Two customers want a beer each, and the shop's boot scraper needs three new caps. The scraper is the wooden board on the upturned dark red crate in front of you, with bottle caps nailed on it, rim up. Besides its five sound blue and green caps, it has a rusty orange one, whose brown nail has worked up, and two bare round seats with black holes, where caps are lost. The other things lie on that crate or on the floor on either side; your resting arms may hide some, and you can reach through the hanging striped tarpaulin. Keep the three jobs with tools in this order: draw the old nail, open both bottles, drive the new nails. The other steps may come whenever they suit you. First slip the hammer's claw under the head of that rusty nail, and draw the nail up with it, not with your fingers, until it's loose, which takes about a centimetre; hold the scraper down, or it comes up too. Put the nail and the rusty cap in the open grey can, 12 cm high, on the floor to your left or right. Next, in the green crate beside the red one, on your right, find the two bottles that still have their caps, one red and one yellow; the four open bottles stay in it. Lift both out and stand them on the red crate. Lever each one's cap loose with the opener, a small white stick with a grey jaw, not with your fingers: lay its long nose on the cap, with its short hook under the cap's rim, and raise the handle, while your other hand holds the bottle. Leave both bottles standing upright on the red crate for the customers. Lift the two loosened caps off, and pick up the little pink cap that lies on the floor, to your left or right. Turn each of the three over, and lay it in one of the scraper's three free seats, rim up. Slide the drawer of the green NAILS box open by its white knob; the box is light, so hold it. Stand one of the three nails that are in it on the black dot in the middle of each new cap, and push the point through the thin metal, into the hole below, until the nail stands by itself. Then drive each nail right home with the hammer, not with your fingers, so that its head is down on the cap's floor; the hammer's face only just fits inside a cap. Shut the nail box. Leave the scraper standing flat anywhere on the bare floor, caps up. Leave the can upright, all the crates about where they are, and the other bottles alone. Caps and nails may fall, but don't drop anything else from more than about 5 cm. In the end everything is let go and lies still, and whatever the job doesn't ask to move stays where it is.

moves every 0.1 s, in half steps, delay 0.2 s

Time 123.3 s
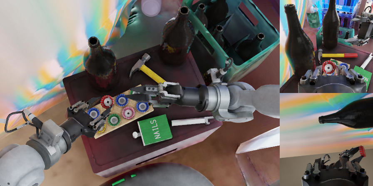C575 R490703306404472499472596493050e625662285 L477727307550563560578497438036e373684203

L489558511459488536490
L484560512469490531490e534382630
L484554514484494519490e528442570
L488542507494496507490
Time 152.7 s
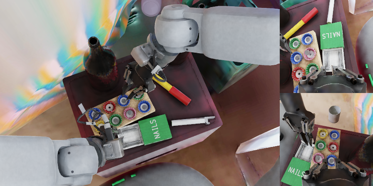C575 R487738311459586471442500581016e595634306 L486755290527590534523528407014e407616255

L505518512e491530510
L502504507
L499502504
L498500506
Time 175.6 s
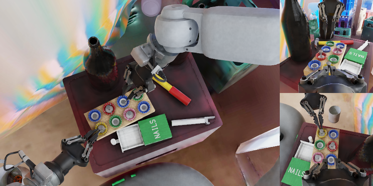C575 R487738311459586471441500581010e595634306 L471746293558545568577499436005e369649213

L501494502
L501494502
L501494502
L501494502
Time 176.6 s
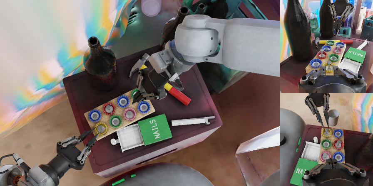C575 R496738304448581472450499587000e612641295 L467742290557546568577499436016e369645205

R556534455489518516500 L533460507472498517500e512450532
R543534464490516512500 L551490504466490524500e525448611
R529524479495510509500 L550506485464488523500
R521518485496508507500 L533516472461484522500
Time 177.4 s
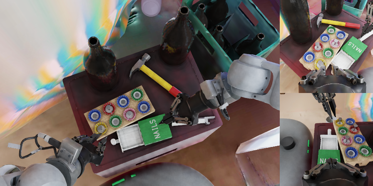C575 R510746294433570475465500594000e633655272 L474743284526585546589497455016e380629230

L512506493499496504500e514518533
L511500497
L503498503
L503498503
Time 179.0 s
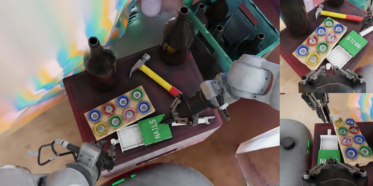C575 R510747293433570476465499594000e633655273 L478747283521586546591499459019e386632243

R508542502 L500546508
R508534502 L498526501
R508526502501498496500 L501510498e497516503
R505518504 Le496510499
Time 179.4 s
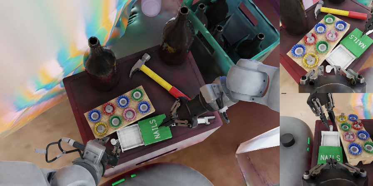C575 R511754293433569474463499593000e631654276 L479755285521586546591500459027e389638249

R503514503
R503510503
R505510504
R505510504
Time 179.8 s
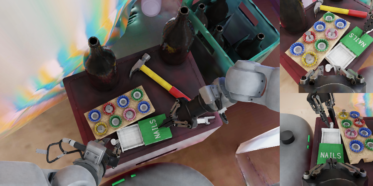C575 R511756293433570474462498593000e630654277 L479756285521586546591499458027e389639249

R505510504
R507510504
R508510502
R508510502
R507510504
R507510504
R508510502
R508510502
R507510504
R507510504
R508510502
R508510502
R507510504 L500500500500500500473
R507510504 L500500500500500500473
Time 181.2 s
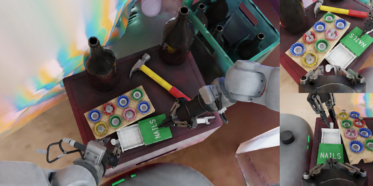C575 R511756293433569474462498592000e630654278 L479756285521586546591499458027e389639249

R508510502 L498500499500500500484
R508510502 L500500500500500500488
R507510504 L500500500500500500488
R507510504 L500500500500500500488
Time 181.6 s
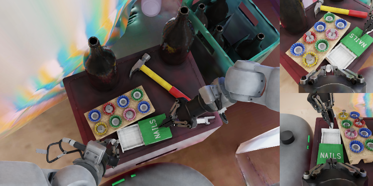C575 R511756293433569474462498592000e630654278 L479756285521586546591500458014e389640250

R508510502 L510500503
R508510502 L519500505
R507510504 L534500512
R507510504 L542500514
R508510502 L546500515
R508510502 L546500515
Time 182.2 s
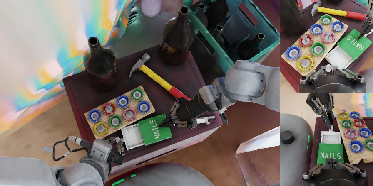C575 R511756293433569474462498592000e630654278 L485756287521586546591500459014e393641255

R507510504 L540500513e527526530
R507510504 L534500512e520526524
R508510502 L525500507
R508510502 L517500505
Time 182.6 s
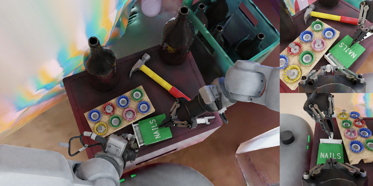C575 R511756293433569474462498592000e630654278 L493756289521586546591500459013e398645261

R507510504 L512500503
R507510504 L508500502
R508510502 L504500501
R508510502 Le498510499
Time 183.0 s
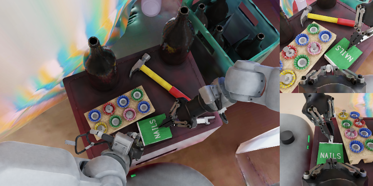C575 R511756293433569474462498592000e630654278 L495756290521586546591500459013e400646263

R508510502 Le498512499
R507510504 L504500501
R507510504
R508510502
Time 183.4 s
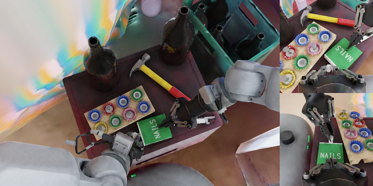C575 R511756293433569474462498592000e630654278 L495756290521586546591500459013e400647263

R508510502
R508510502
R508510502
R507510504
R508510502
R508510502
R507510504
R508510502499502496536 L504500501500500500515
R508510502499502496536 L504500501500500500515
R509510505501502496530 L504500501500500500512
R511514511501502496513
R512514510
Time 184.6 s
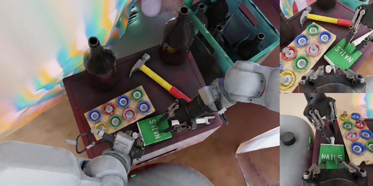C575 R510755292433569473462499592032e630654278 L495756290521586546591500459026e400647263

R512514508
R512514508500502494500
R512514508500502494500
R512514508
R512496508 L501482498
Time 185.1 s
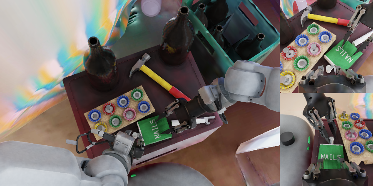C575 R510755292433569473462498592035e630654277 L495756290520586546591500459026e400647263

R512476508 L501462498
R505464535501524496500 L480434488499514502500
R496458559501544498500 L458420478498526506500
R495474571501556498500 L426422475499534498500e383446341
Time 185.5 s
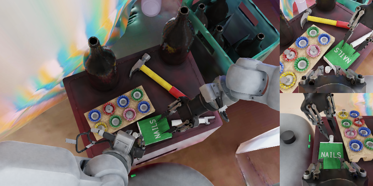C575 R512752296434572478468500595036e632655274 L494749289522587544589500455027e395643255

R494490579501560498500 L406432474497540489500e363476277
R497498576499560498500 L380468489500530479500
R497500576499560496500 L378492507504524470500
R497500572499558496500 L399526520511522482500e465536364
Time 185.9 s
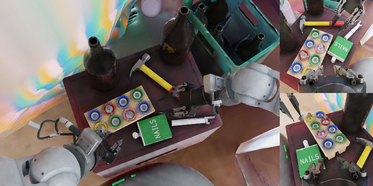C575 R512749313432573508512500599036e635658267 L479735285540584535572494431027e376636225

R495502569499556496500 L421542532520524495500e488514439
R497502557497546495500 L454540523516516502500
R494502544499534496500 L477526516512510503500
R493500533501524496500 L492512506506504502500
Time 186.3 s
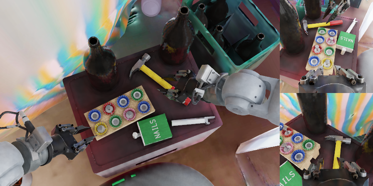C575 R512750329444576534553501585036e632656273 L464741290552577536560498420027e369642203

R493500519499514498500 L493506502
R493498509
R497500503 Le501492504
Le501492504
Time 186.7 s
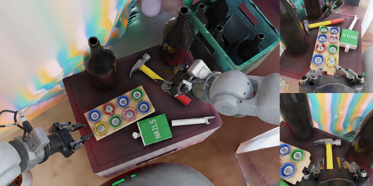C575 R511750333450576541563500578036e628653280 L463742291552577537558500418027e369642203

hold
hold
hold
hold
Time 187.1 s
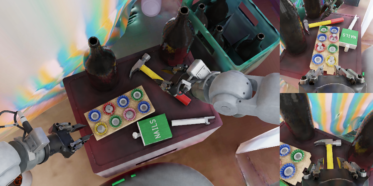C575 R511750333450576541563500578036e627652281 L463742291552577537558500419027e369641204

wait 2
R495510505
R487520509501500498500
R482532514501498496500
R477536514
R482532514501496498500
R485524510
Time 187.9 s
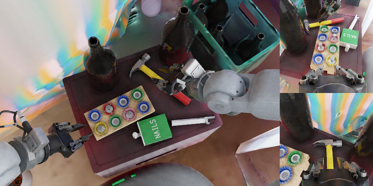C575 R508755336450577541563499578036e623651287 L463742291552577537558500419027e369641204

R489516509
R492512506
R495508505
R495506503
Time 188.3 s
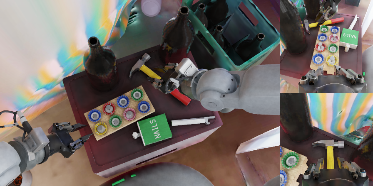C575 R506759338450577540562499579036e618651293 L463742290552577537558500419027e369641204

R498502501
hold
hold
hold
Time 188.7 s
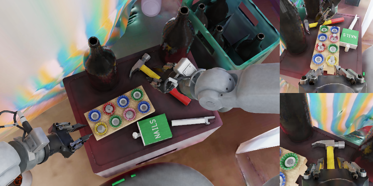C575 R505760338450577540562499579036e617651294 L463742290552577537558500419027e369641204

R500500500500500500464
R500500500500500500464
R500500500500500500476
R500500500500500500484
R500500500500500500484
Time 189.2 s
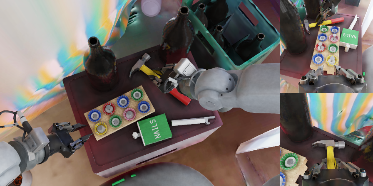C575 R505760338450577540562499579018e617651293 L463742290552577537558500419027e369641204

R500500500500500500484
R500482500
R500462500
R495432496496500505490
R491412493495500509490
R488412476480502521490
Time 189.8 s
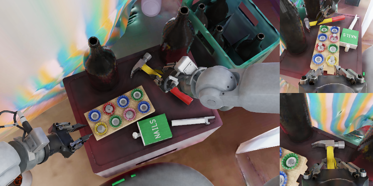C575 R506755337451578538562500579018e620650290 L463742290552577537558500419027e369641204

R484424454464502533490
R489446451458502540490
R491464456456504540490
R495476457454506537490
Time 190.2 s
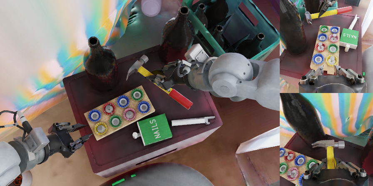C575 R502740327435573519558531575018e628652279 L463742290552577537558500419027e369641204

R495482451454504537490
R496486449452504538490
R496486449452504538490
R494486448454502537490
